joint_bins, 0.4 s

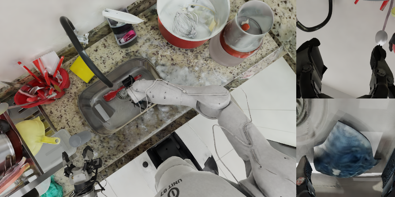R joints -27 -76 7 -58 -11 43 64, 437 -79 6, 0 2 -100, 4 -100 -2, 112. L joints 122 -77 -106 -138 -115 21 9, 373 246 359, 94 -35 -1, 35 94 0, 73. Camera 355 -72 937, 5 -3 -100, -56 -83 0

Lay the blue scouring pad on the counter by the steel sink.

131 131 128 120 127 132 133 245 128 128 128 128 128 128 128 159
